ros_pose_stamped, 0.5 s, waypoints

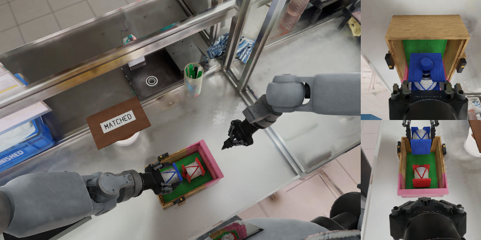R 307 -158 150, -2 50 -87, 100 3 0, 0. L 301 21 126, 1 -70 -71, 100 2 0, 62. Camera 129 85 988, 37 -17 -91, -42 -91 0
right_pose: {position: {x: 0.3073, y: -0.1585, z: 0.1505}, orientation: {x: -0.673, y: -0.694, z: -0.177, w: 0.186}}
right_gripper: {position: 0.0000}
left_pose: {position: {x: 0.3006, y: 0.0212, z: 0.1257}, orientation: {x: 0.645, y: 0.662, z: -0.267, w: 0.271}}
left_gripper: {position: 0.0618}

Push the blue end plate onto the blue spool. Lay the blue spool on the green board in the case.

right_pose: {position: {x: 0.3074, y: -0.1585, z: 0.1505}, orientation: {x: -0.673, y: -0.694, z: -0.177, w: 0.186}}
left_pose: {position: {x: 0.3022, y: 0.0215, z: 0.0488}, orientation: {x: 0.645, y: 0.663, z: -0.266, w: 0.272}}
left_gripper: {position: 0.0450}
